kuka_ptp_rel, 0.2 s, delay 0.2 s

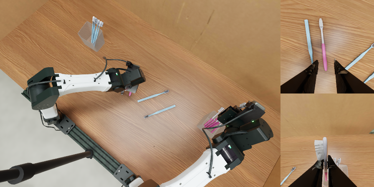R joints -19 101 93 -31 -19 -9, 489 -370 286, 81 6 -59, 1 -100 -8, 5. L joints -33 109 75 -37 -14 -49, 372 57 83, 39 5 -92, 29 -95 7, 36. Camera 170 -147 946, 21 15 -97, 62 -79 1

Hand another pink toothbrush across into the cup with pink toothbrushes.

R: PTP_REL {A1 -0.98, A2 0.58, A3 -5.91, A4 6.80, A5 -0.62, A6 -0.78}
R: GRIP(0.0)
L: PTP_REL {A1 -0.14, A2 1.63, A3 0.46, A4 -0.02, A5 -0.31, A6 -0.85}
L: GRIP(35.7)
